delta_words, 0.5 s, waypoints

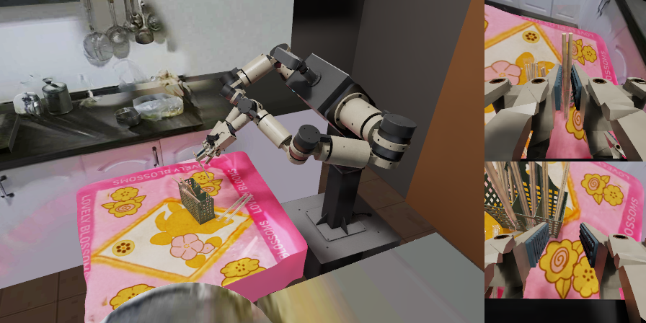R -174 926 1376, -57 74 -35, -68 -18 71, 36. L -179 826 1241, -74 67 -6, -32 -28 91, 10. Camera 1125, 0 56 83, 100 0 0

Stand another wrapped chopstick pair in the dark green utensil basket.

R right 54 down 17 near 19 tipaway 27 ccw 39 tipleft 8 open 1 L left 35 up 14 near 6 tipnear 13 cw 11 tipleft 4 close 3
